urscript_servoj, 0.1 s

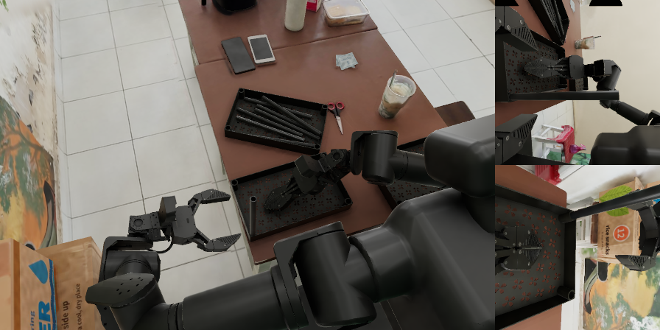R joints -30 -18 62 -107 -10 46 37, 314 202 21, -3 76 -65, 100 5 1, 0. L joints -11 81 -55 -78 66 -52 -79, 269 308 122, 0 -97 -25, -100 2 -6, 100. Camera -78 385 987, 48 -14 -86, -29 -96 0
servoj([-0.5207, -0.3119, 1.0875, -1.8664, -0.1828, 0.8023, 0.6433]) # right
rq_move(255) # right
servoj([-0.1951, 1.4070, -0.9676, -1.3681, 1.1482, -0.9013, -1.3734]) # left
rq_move(18) # left

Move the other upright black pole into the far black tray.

servoj([-0.5215, -0.3104, 1.0917, -1.8622, -0.1825, 0.8181, 0.6434]) # right
servoj([-0.0763, 1.4280, -0.9583, -1.4015, 1.1902, -0.9495, -1.3504]) # left
rq_move(19) # left
